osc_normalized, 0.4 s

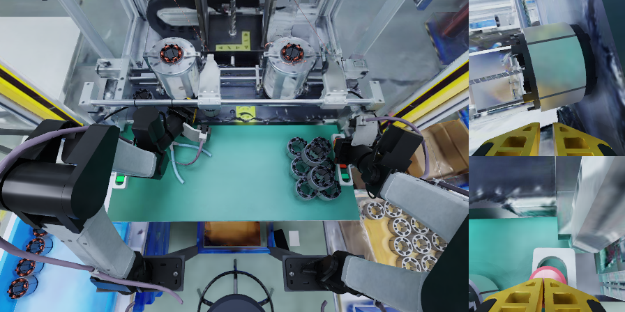R 345 -317 14, 71 4 -70, 0 -100 -6, 0. L 454 117 39, 84 -48 -25, -16 23 -96, 8. Camera 92 0 591, 34 0 -94, 0 -100 0

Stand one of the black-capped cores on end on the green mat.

[0.001, 0.005, 0.000, 0.000, 0.000, 0.000, 1.00, 0.034, -0.104, 0.000, 0.068, -0.009, -0.058, 0.84]
